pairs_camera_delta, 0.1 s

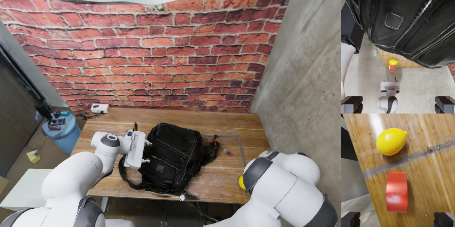R 595 385 971, -2 65 76, 37 -70 61, 78. L -115 207 907, 90 31 32, 3 -76 64, 77. Camera 1146, 1 -64 -77

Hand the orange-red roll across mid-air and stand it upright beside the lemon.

done
